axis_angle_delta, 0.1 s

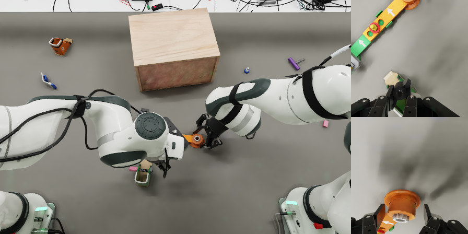R 270 -128 23, -19 50 -85, -94 -34 1, 66. L 159 44 140, 2 1 -100, -79 -61 -2, 23. Camera -60 -3 1028, 40 -3 -92, -3 -100 2

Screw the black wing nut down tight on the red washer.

right position: 0.2 0.0 -0.2; rotation: 0.33 -0.83 -0.46 0.4; gripper: 6.6
left position: 3.4 -2.5 -2.8; rotation: -0.11 0.18 0.98 5.1; gripper: 0.0
